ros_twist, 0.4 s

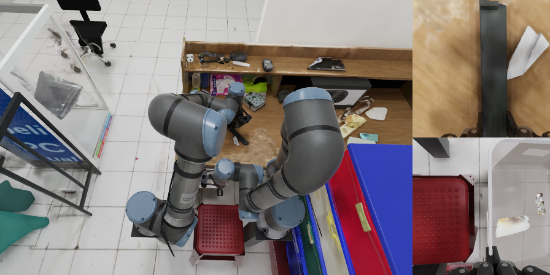R 176 -34 -53, 10 1 -100, 100 0 10, 3. L 492 -105 16, -1 -4 -100, -64 76 -2, 27. Camera -191 44 1034, 52 -1 -86, 2 -100 2

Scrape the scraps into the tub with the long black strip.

right_twist: {linear: {x: 0.000, y: 0.000, z: 0.000}, angular: {x: 0.00, y: 0.00, z: 0.00}}
right_gripper: {position: 0.000}
left_twist: {linear: {x: -0.039, y: 0.046, z: 0.000}, angular: {x: 0.01, y: -0.01, z: 0.00}}
left_gripper: {position: 0.000}
